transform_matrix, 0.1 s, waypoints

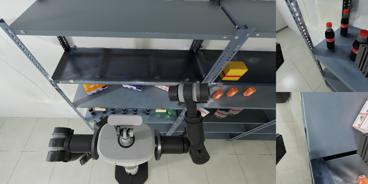R 413 -417 536, 28 2 -96, 96 -2 28, 80. L 336 327 258, 58 72 -38, 72 -67 -19, 80. Camera -181 -48 1503, 57 -1 -82, 1 -100 2
right matrix: 0.013 0.961 0.276 0.413 1.000 -0.020 0.020 -0.417 0.025 0.276 -0.961 0.536; gripper: 0.080
left matrix: 0.389 0.719 0.576 0.336 0.165 -0.669 0.725 0.327 0.907 -0.187 -0.379 0.258; gripper: 0.080

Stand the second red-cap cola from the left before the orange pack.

right matrix: 0.012 0.961 0.276 0.413 1.000 -0.018 0.020 -0.417 0.024 0.275 -0.961 0.536
left matrix: 0.154 0.440 0.885 0.388 0.020 -0.897 0.442 0.330 0.988 -0.050 -0.147 0.144
